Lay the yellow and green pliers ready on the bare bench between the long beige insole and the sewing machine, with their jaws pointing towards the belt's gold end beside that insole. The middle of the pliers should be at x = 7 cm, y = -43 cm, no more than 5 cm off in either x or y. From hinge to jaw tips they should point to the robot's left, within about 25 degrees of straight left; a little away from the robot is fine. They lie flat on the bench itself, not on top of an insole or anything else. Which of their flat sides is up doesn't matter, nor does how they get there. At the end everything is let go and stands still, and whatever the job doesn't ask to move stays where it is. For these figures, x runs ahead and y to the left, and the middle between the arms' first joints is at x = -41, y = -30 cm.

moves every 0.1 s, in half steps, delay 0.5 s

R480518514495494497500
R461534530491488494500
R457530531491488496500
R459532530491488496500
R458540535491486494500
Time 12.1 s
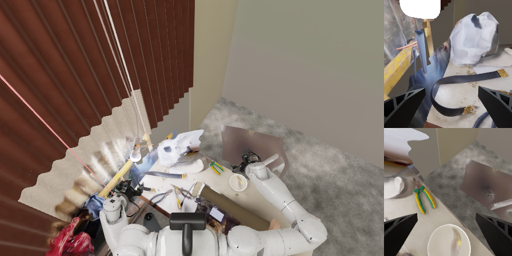C555 R576802388486581557597499525080e618734284 L421804364522559577597498474081e434791244

R446546537489484494500
R462530526493490495500
R464530525493490495494e472496554
R461540530490488492494e462492566
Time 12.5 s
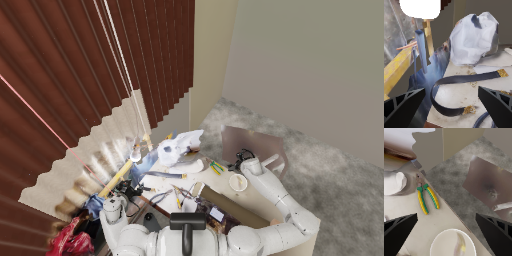C555 R570808394486585550595497532080e614740294 L421804364522559577597498474081e434791244

R454548535488484490500
R466534523491488494500
R470534522493490495500
R466544527491488494500
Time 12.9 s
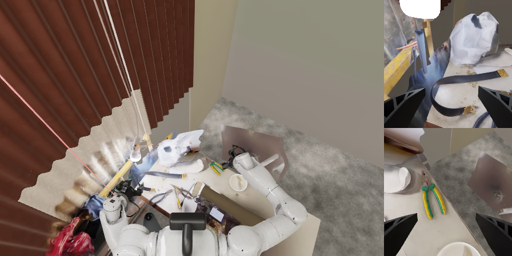C555 R562816399485589544591495541078e608744305 L421804364522559577597498474081e434791244

R455554531488486492500e432486570
R470536522493490493500e447478553
R479538520492488491495
R478550521490488492495
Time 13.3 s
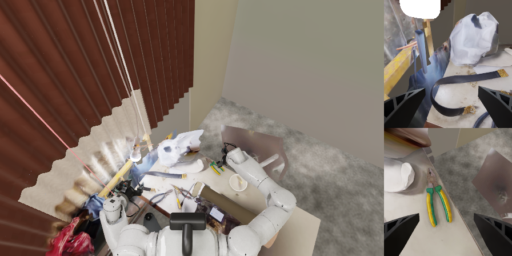C555 R555823405486592537587494549075e600743317 L421804364522559577597498474081e434791244

R470550522490488492500
R475542519493490493500
R488526511497494496500
R495522505497496496500e467494517
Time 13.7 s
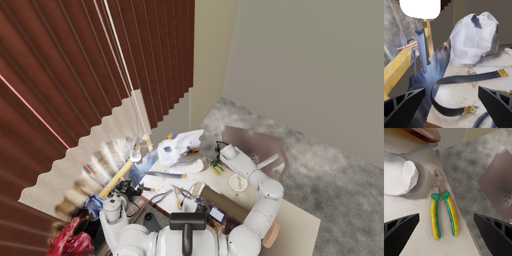C555 R548832410487595529582494557073e589743327 L421804364522559577597498474081e434791244

R497524505495496497500e463494517
R497522507497494494500
R497520505497494496500
R498518500
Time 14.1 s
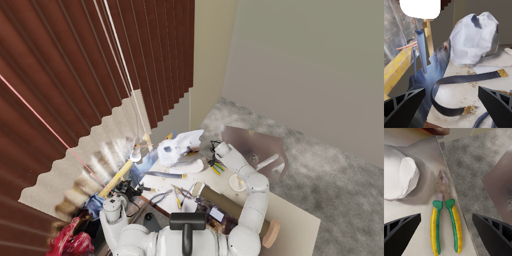C555 R544840413489597524578493562071e578744333 L421804364522559577597498474081e434791244

R498516500498498498500
R496514501498498498500
R496512501498496498500
R496512501
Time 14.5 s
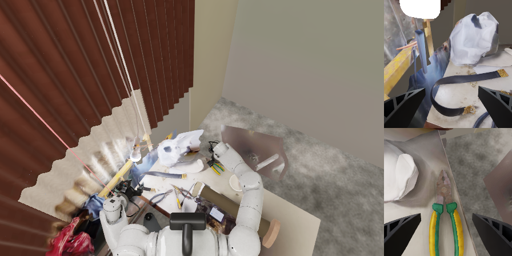C555 R543845414490597521575494565071e571744336 L421804364522559577597498474081e434791244

R498510502500498498500
R498508500e483498505
hold
R503498504
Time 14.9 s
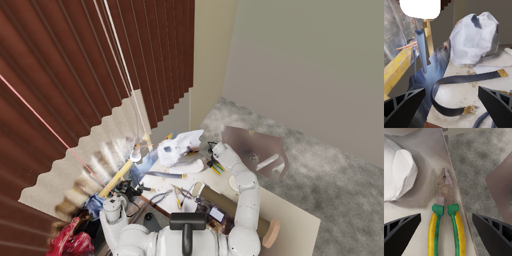C555 R542847414491598519574494567071e568746336 L421804364522559577597498474081e434791244

R500498502
hold
hold
hold
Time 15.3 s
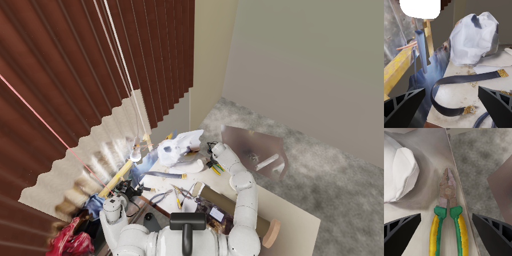C555 R542849414491598518573494568071e565746337 L421804364522559577597498474081e434791244

hold
R499516504
R497534507
R494540501
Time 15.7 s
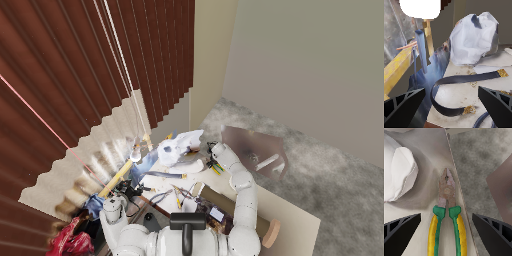C555 R542849414491598519573494568071e565746337 L421804364522559577597498474081e434791244

R496532499
R498522500
R500516498500498502500
R498508498500498502460e500504498
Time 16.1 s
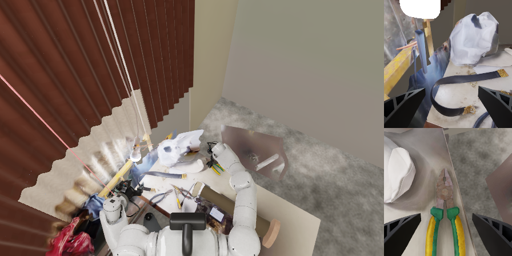C555 R542851415491598519574494567071e562748337 L421804364522559577597498474081e434791244

R502504498500500500460
R502502500500500500460
R500502498500500500460
R500502498500500500460
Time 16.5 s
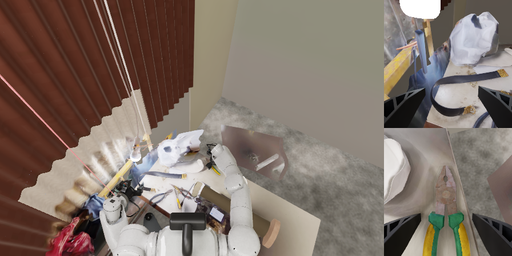C555 R541856415491598519573494568071e556753337 L421804364522559577597498474081e434791244

R500502498500500500460
R500492498
R500482498
R498470500
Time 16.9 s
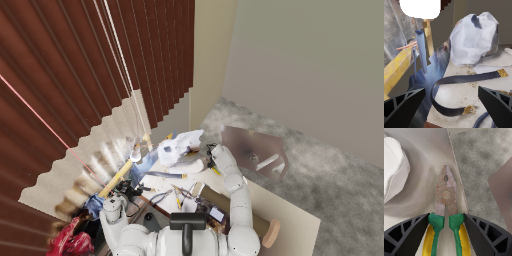C555 R542856415491598519573494568047e556753336 L421804364522559577597498474081e434791244

R499460506
R499472506
R501486506
R501494504
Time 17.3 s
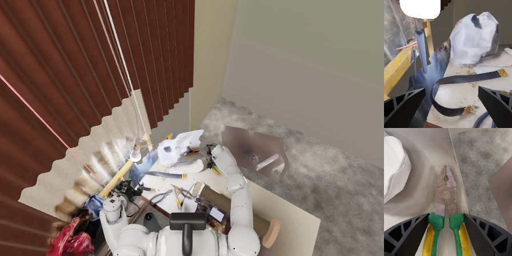C555 R542856414491598519573494568047e558752337 L421804364522559577597498474081e434791244

R501494504
R501494506
R501494506
R499496504
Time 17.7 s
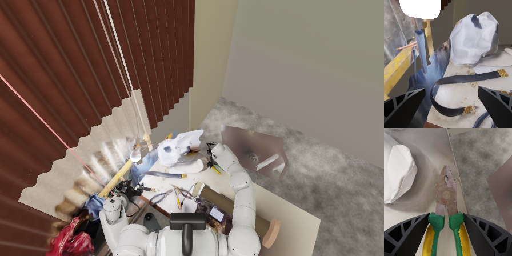C555 R541851414491598519573494568047e562748337 L421804364522559577597498474081e434791244

R498498502
hold
hold
R505492485500488500490
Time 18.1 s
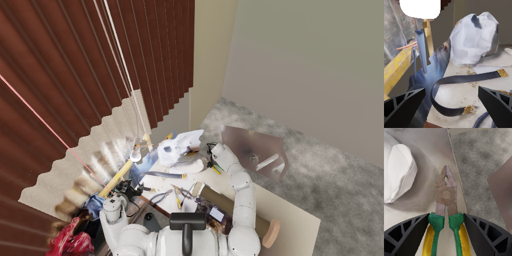C555 R542851415491598519573494568047e563748337 L421804364522559577597498474081e434791244

R510486469500478500490
R515482452500468500490
R513482442500462500490
R502488435498460500490
R493494434498462498490
R476506439498460500490
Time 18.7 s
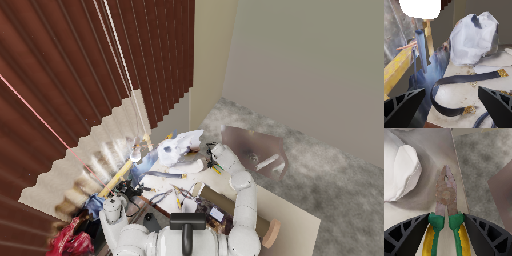C555 R541850413489598519569494572047e566745337 L421804364522559577597498474081e434791244

R467516447498460500490
R479514467498478500490
R478518480500480500490
R473524487500476500490
